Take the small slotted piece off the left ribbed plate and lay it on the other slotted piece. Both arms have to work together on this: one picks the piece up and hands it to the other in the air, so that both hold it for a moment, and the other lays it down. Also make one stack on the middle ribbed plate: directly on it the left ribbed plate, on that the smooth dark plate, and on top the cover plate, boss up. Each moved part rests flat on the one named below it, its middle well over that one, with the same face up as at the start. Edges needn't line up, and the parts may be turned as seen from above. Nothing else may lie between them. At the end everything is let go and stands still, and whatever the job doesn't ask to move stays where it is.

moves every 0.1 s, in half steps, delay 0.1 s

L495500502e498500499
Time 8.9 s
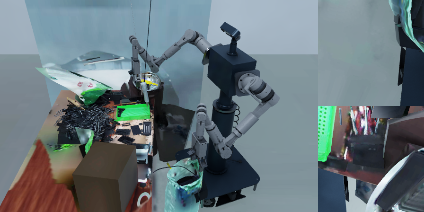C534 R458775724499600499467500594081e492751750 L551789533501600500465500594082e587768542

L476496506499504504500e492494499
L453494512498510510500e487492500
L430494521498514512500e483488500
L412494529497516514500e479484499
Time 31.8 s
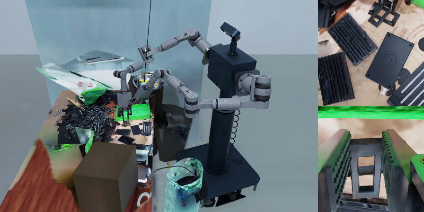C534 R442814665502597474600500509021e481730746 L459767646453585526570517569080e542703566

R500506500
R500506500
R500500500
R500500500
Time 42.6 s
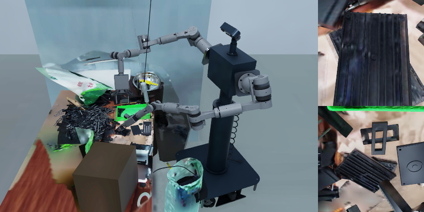C534 R437784675501597474600501508078e476716757 L436802639441571539554499584079e548727572

hold
hold
hold
L503502499e501500498
L510508497500498496500e501502496
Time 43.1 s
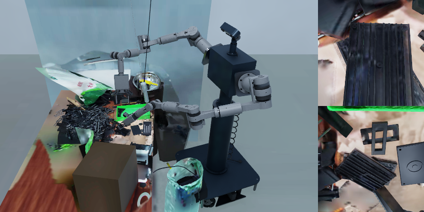C534 R437784675501597474600501508078e476716757 L436801639440570538554500584079e547726571

L517514494498496493500e501502496
L524518492497492490500e501504492
L528522487493490489500e503504492
L528520483493486491500e502506490
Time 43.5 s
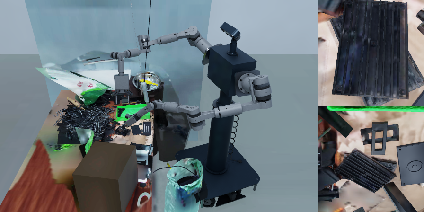C534 R437784675501597474600501508078e476716757 L440805637443575534550499586079e547726570

L529518479495484492500e503506486
L527514472494480493500e504506484
L521506467492478497500e504508484
L518498468493478502500e504508484
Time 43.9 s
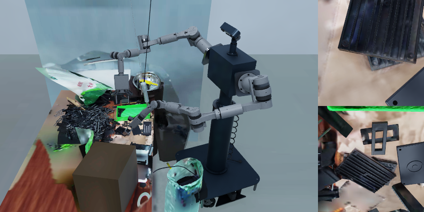C534 R437784675501597474600501508078e476716757 L446808632444580522537501593079e548728567

L512490468496474505500e504508484
L507480469497474508500e506508485
L504472472500476511500e506506485
L500468477503476514500e504506484
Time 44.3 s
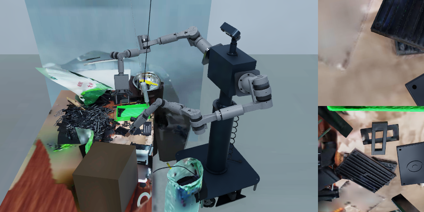C534 R437784675501597474600501508078e476716757 L448805625437577508519505598079e549729564

L498466478503478516500e504506489
L497464484503482514500e503506491
L498468489504486512500e503504492
L498474493505490510500e503502492
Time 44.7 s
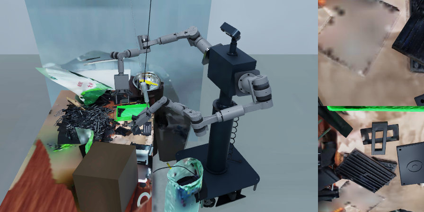C534 R437784675501597474600501508078e476716757 L448798620429570500503503600079e550730562

L500486496504494506500e501502496
L499494497e501500498
hold
hold
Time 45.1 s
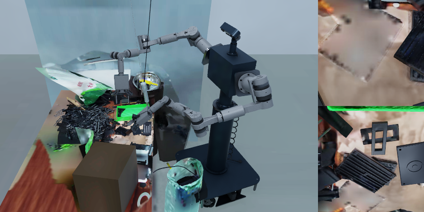C534 R437784675501597474600501508078e476716757 L448795619427568498499501600079e550731562

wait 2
L502510490500492500500e501504509
L512534466499472497500e504516529
L526554441499452497500e507526551
L541560434499440502500e511534564
L550550433498440506500e514534565
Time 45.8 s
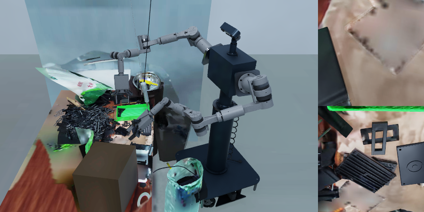C534 R437784675501597474600501508078e476716757 L451803609430568478471501596079e551734568

L549532448497450508500e515528557
L533516468497468508500e511518538
L514506492499488504500e505508515
hold
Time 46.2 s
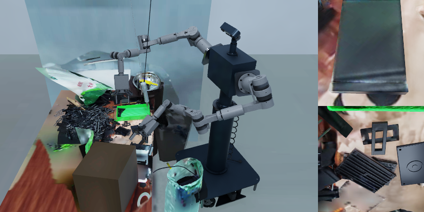C534 R437784675501597474600501508078e476716757 L459808599437565457443500582079e553739577

hold
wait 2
L498510499
L496520499500498500500
L496524499500496500500
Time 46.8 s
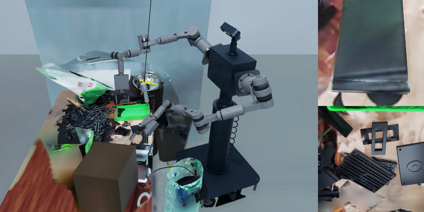C534 R437784675501597474600501508078e476716757 L459810599437564456442500582079e554740579

L496522500500496500500
L500514500e496490516
L502508501e493488506
L499510502
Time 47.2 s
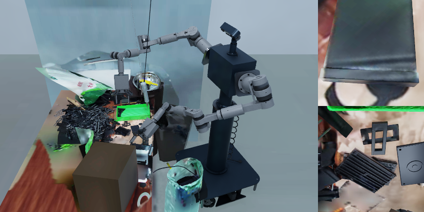C534 R437784675501597474600501508078e476716757 L459815599439565455440500580079e555740583

L498506499
L500504500
L500502500500500500493
L500500500500500500493e495492502
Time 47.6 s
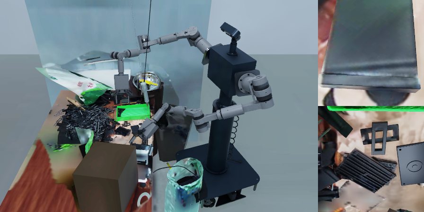C534 R437784675501597474600501508078e476716757 L458815598439564454440500580079e554740583

L500500500500500500486e495490502
L500498500500500500486
L500500500500498500486
L500502500500500500486
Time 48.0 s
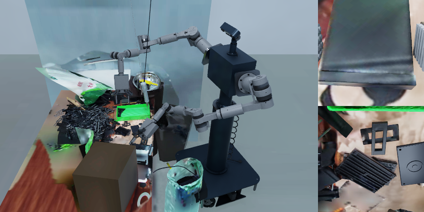C534 R437784675501597474600501508078e476716757 L458815599438564454440500580058e554739583

L500500500500500500486
L502500501501500498486
L500500500500500500486
L498500499500500500493
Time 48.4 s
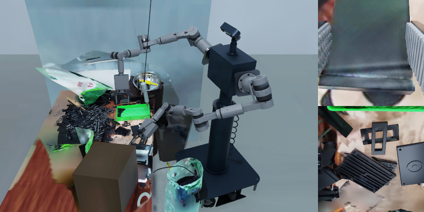C534 R437784675501597474600501508078e476716757 L458815599438564454440500580050e554739583

L500500500500500500493
L500492500500500500493
L500484500
L500460500
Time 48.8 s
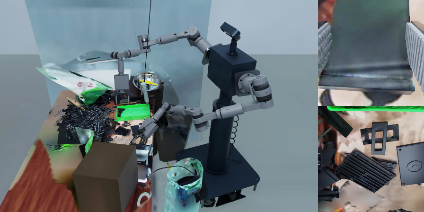C534 R437784675501597474600501508078e476716757 L459815599439564454441500580050e553738583

L500436500
L496456500
L496486500e492484497
Le496490499
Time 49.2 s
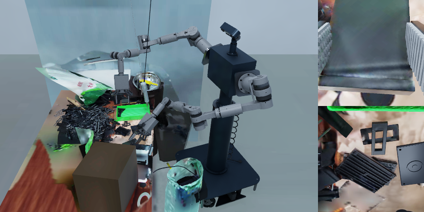C534 R437784675501597474600501508078e476716757 L458805599438564455441500580050e551734580

hold
hold
hold
hold
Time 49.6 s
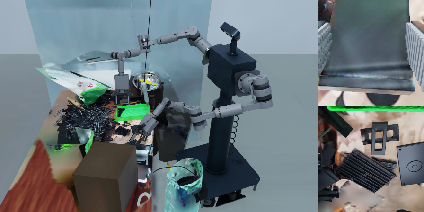C534 R437784675501597474600501508078e476716757 L459806599439565454440500580050e550733579

hold
L493502506500504500490e500500500
L479508528503516499490e500498500
L462512556503532499490e499496497
L449512579503544499490e498496499
L448510594501552498490e498496499
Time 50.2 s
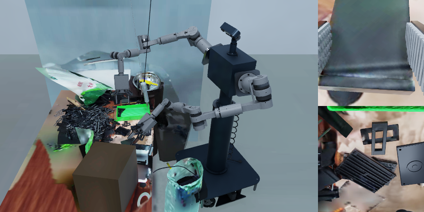C534 R437784675501597474600501508078e476716757 L453809609433566468456499590050e550733579

L453506600500554500490e498494499
L463502599499552502490e498494499
L476498589499548504490e499496497
L485498569499538504490e499496497
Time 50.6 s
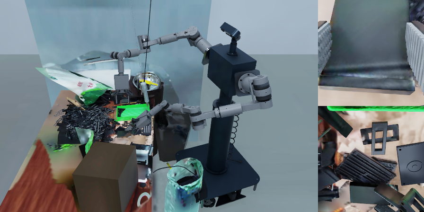C534 R437784675501597474600501508078e476716757 L445810631425566497495498600050e550732579

L492498540499522504490e498498499
L497498514499508502490e499498502
hold
hold
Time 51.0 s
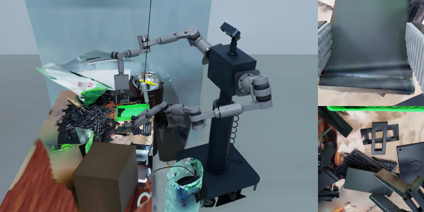C534 R437784675501597474600501508078e476716757 L443809638424565507509499600050e550732578

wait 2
L494506500
L487512501
L491512501
L499512502
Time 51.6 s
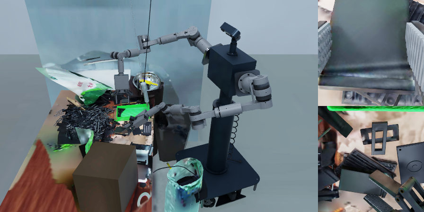C534 R437784675501597474600501508078e476716757 L440810637424564507508499600050e550732579

L502508501
L502504501e495490507
L500502500498500499519e495488507
L498500499498500499519
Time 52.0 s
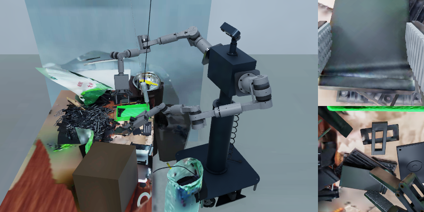C534 R437784675501597474600501508078e476716757 L441811638424564507509500600051e550732581

L500500500500500500516
L502500501500500500505
hold
hold
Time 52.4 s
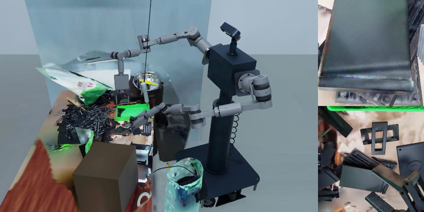C534 R437784675501597474600501508078e476716757 L441811638424564507509500600066e549731581

hold
L500482500
L500464500
L509432486500500500515
L523410472500500500515
L533408457499500502512
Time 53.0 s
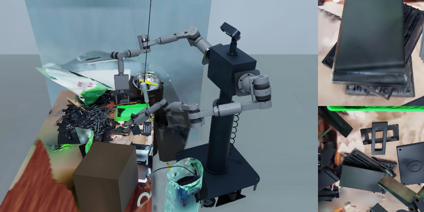C534 R437784675501597474600501508078e476716757 L444803636425565506509500600072e547725574

L542416449500500500505
L546418445
L548418445
L527452467
